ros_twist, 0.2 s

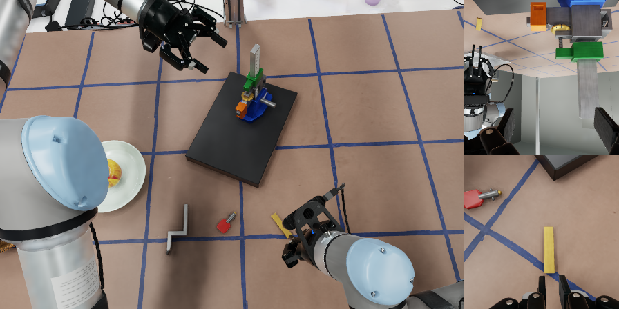R 299 -127 67, 32 21 -93, 55 -84 0, 17. L 660 37 249, -47 -80 -39, 86 -51 0, 80. Camera 171 -20 808, 41 4 -91, -2 -100 -5

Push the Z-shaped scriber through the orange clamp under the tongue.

right_twist: {linear: {x: 0.019, y: 0.015, z: -0.053}, angular: {x: 0.00, y: 0.00, z: -0.02}}
right_gripper: {position: 0.032}
left_twist: {linear: {x: 0.000, y: 0.000, z: 0.000}, angular: {x: 0.00, y: 0.00, z: 0.00}}
left_gripper: {position: 0.080}
